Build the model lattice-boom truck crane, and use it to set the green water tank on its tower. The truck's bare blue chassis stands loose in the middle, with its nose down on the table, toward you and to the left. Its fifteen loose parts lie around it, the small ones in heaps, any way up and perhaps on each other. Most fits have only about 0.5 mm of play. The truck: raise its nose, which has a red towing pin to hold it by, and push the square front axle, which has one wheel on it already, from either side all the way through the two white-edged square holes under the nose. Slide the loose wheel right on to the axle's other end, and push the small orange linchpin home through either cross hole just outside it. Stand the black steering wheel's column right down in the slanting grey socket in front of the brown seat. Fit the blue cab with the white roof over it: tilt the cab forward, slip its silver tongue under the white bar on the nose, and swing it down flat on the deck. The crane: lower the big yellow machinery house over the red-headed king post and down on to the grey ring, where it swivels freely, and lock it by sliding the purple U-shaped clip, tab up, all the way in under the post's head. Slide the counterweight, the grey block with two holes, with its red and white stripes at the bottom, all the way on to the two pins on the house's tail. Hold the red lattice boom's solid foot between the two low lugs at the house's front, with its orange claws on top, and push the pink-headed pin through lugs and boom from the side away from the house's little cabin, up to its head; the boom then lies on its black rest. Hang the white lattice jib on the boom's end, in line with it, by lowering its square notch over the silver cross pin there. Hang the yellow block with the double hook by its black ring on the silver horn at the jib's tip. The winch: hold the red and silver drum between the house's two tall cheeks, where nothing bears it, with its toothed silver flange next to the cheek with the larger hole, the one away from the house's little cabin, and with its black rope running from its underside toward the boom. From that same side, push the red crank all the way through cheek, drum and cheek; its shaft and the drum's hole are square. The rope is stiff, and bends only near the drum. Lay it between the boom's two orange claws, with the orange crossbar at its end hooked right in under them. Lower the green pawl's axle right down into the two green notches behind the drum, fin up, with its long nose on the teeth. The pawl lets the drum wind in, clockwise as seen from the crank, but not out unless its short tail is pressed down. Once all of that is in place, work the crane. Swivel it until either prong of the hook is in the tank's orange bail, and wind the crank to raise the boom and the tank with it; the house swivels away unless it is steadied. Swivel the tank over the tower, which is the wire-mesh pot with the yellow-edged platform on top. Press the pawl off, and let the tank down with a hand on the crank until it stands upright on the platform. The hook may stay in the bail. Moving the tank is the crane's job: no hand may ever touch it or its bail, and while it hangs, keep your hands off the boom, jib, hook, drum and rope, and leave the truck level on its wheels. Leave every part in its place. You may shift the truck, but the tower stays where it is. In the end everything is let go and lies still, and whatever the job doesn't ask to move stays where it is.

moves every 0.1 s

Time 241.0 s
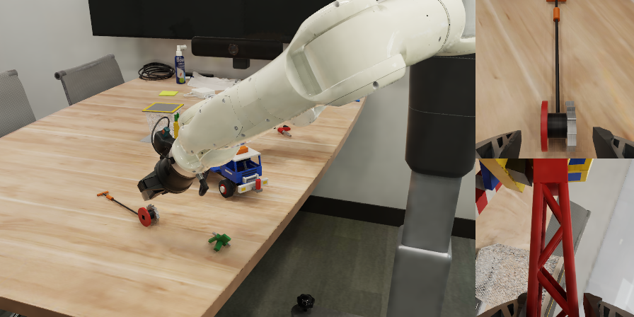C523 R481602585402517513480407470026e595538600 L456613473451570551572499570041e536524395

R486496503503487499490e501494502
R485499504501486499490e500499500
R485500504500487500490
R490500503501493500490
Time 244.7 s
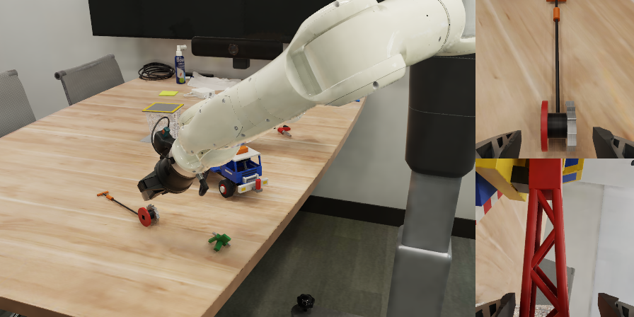C523 R474606587403512480491402484043e592542597 L456613473451570551572499570041e536524395

R530498507
R530497505
R517498503
R505499501
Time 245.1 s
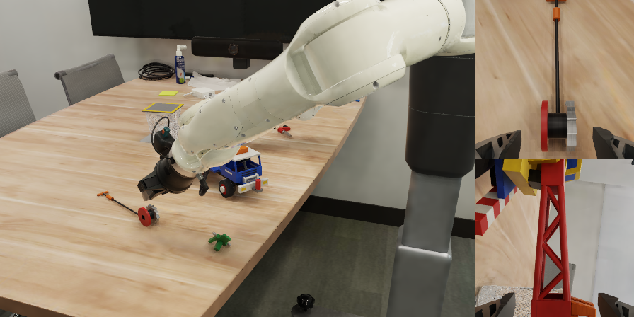C523 R485605589403512481491402484043e600539602 L456613473451570551572499570041e536524395

R499498499
R500499500
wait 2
L495509506499499500500
L491516511
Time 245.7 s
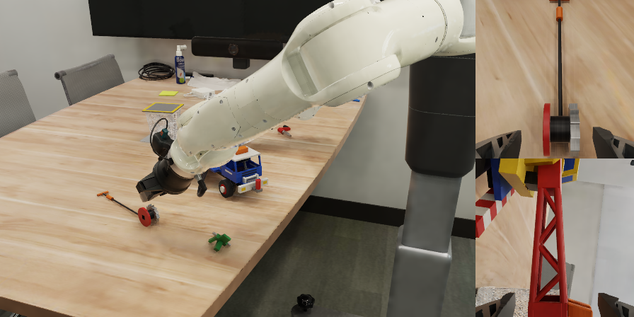C523 R485604589403512481491402484043e600538602 L455615475450571550571500570041e534525397

L492517513
L492514509
L494510507
L495508506
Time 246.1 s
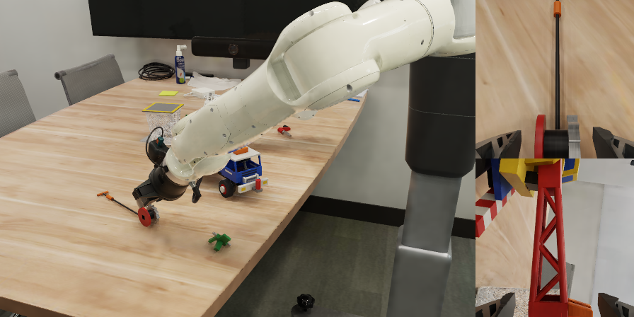C523 R485604589403512481491402484043e600538602 L452620478450571550571500570041e530527402

L496506505
L497505504
L497505504
L497505504
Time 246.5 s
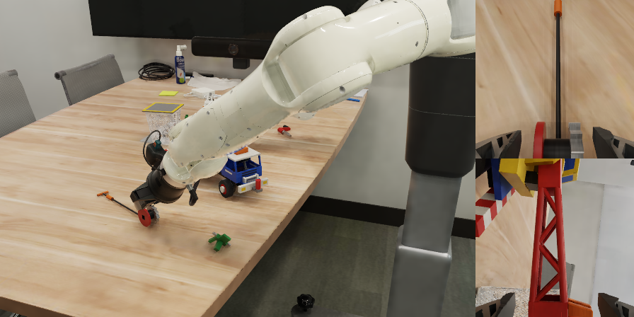C523 R485604589403512481491402484043e600538602 L450622480450571550571500570041e529529405

L497505504
L498504504
L499502503501500500475
L500501501501500500475
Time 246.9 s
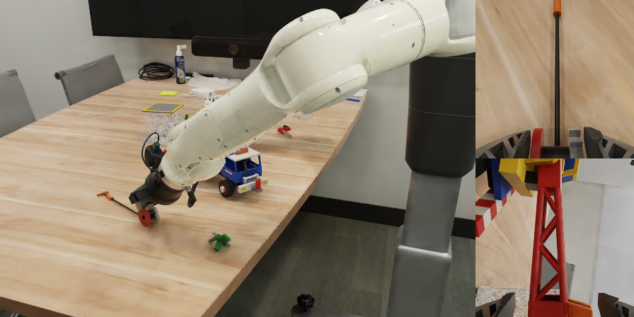C523 R485604589403512481491402484043e600538602 L449624481450571550571500570029e528530407

L500501500500500500486
L501501500500500500489
L501501500500500500489
L501501500500500500489
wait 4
R506491500498499497527 L501483502500502500490
